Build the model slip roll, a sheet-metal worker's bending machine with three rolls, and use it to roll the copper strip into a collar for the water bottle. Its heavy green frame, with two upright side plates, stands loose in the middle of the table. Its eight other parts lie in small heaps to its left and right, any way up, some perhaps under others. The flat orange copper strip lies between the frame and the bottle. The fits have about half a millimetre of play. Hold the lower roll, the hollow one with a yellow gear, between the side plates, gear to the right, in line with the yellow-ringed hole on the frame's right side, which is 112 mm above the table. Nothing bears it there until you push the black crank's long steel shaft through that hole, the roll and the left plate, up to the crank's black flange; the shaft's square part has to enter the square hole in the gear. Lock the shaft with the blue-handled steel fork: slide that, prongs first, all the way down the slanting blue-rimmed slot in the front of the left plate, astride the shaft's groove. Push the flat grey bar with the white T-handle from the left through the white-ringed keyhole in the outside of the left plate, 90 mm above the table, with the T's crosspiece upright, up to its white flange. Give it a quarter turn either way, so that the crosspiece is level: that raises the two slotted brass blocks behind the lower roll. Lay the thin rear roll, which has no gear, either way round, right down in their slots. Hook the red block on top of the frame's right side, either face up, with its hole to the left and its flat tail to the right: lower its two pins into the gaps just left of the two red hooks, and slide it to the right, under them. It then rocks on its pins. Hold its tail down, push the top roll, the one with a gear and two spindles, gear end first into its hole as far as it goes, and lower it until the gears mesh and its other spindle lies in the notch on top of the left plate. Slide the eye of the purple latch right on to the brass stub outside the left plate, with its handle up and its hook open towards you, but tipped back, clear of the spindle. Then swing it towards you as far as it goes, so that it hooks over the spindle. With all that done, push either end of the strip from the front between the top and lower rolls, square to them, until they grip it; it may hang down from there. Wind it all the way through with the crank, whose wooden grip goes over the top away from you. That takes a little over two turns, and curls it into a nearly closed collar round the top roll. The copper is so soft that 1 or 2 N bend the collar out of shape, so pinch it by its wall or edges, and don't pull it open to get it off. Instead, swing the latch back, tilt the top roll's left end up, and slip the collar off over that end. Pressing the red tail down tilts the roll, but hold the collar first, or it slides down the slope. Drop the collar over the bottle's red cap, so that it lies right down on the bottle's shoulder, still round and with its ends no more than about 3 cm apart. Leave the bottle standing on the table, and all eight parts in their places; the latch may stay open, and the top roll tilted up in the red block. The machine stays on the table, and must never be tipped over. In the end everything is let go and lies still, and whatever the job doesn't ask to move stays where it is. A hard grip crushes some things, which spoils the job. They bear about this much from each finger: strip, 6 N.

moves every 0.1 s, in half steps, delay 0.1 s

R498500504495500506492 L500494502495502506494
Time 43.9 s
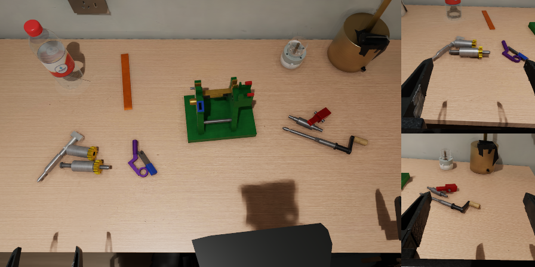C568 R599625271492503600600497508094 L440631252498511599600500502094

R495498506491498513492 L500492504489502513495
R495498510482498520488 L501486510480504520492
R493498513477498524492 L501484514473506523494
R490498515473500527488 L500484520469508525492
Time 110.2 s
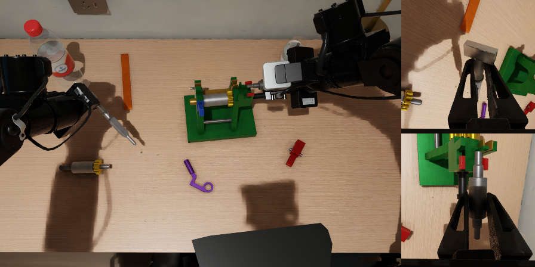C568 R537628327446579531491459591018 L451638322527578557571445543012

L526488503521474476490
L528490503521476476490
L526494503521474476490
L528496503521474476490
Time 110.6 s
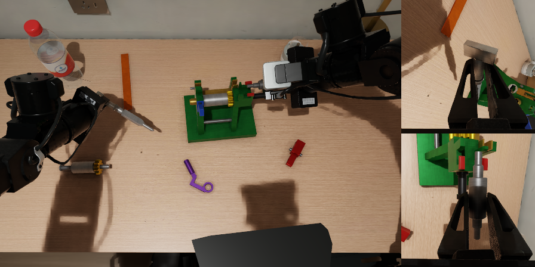C568 R537628327446579531491459591018 L455639324526566571551428548012

L528500503519476476490
L530504503519474476490
L528512505517474476490
L532524503515476475490
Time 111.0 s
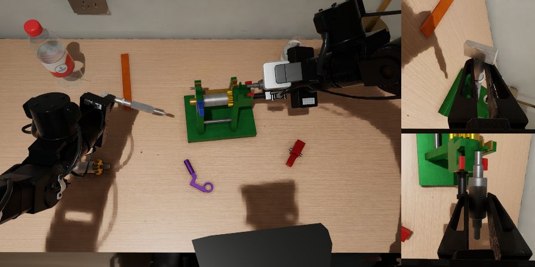C568 R537628327446579531491459591018 L458638325521551584527415545012

L531532507512476477490
L533536508510478479490
L526530505505488487490
L526526501503492490490
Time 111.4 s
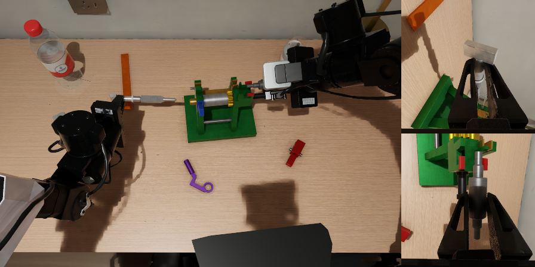C568 R537628327446579531491459591018 L462642327513539591506408539012

L522516502505488488490
L520512500505492492490
L520510500
L520504500
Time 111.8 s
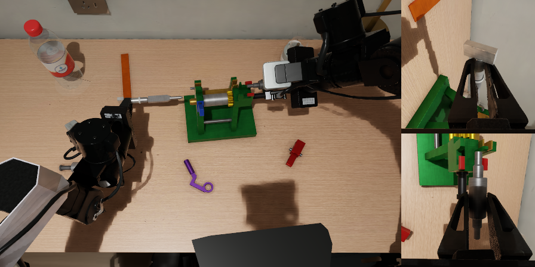C568 R537628327446579531491459591018 L465645327509536593498407536011

L522500502500500496490
L522498502
L520498502
L516496502
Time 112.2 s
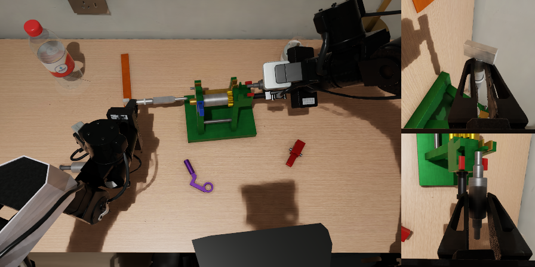C568 R537628327446579531491459591018 L468646327509536593497407536011

L510496503
L506498503
L506498503
L504496502
